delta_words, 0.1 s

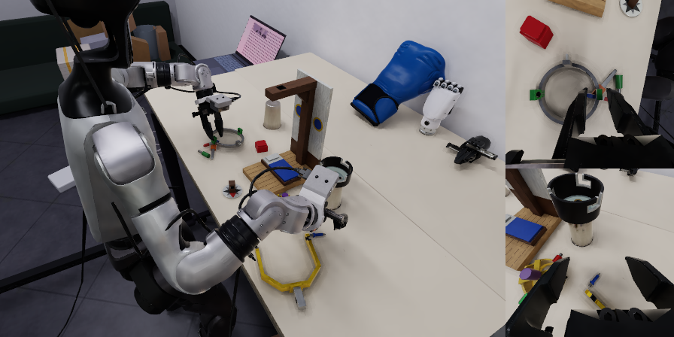R 151 512 460, 52 58 62, 78 -4 -62, 82. L -112 540 782, 24 86 -45, -74 -14 -66, 28. Camera 585, 0 65 76, 100 1 0

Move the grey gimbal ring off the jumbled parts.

L left 5 down 13 near 3 tipleft 1 close 1
